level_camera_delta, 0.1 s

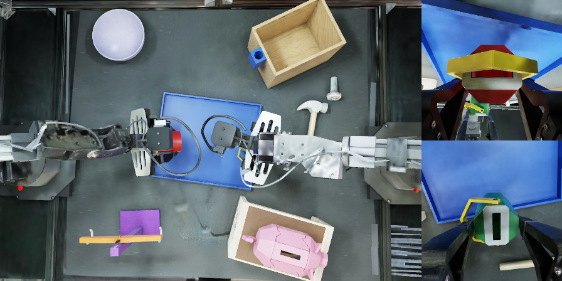R 78 768 33, -16 99 5, 28 0 96, 50. L -119 792 50, 62 78 5, -10 1 99, 50. Camera 853, -3 100 7, 100 3 0

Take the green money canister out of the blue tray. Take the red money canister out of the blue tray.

R510497502499490502489 L492499507503507514489
